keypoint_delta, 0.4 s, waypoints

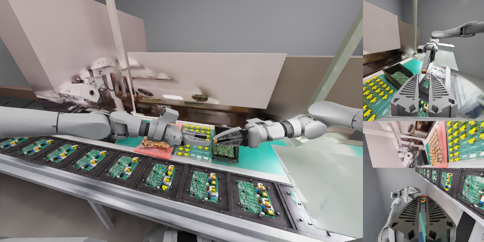R 160 339 424, -97 25 5, 25 97 -4, 18. L 101 332 416, 94 31 14, 17 -8 -98, 35. Base. Camera 649, 0 50 87, 100 0 0

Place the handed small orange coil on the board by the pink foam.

R500500500502507499498493500 L530510504500501495498501504 B500500500
